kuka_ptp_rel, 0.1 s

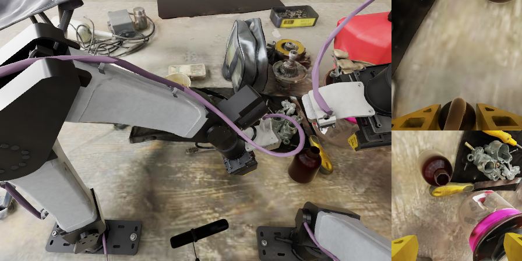R joints -10 56 74 -88 0 -108, 164 -261 239, 32 -6 -95, 94 15 31, 68. L joints -59 97 55 -20 8 12, 182 -113 49, 13 -47 -87, -96 -30 2, 27. Camera -94 -4 533, 60 3 -80, 4 -100 -1

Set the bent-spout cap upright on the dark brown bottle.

R: GRIP(67.8)
L: PTP_REL {A1 -0.21, A2 0.01, A3 -1.96, A4 5.23, A5 0.71, A6 -0.47}
L: GRIP(0.0)
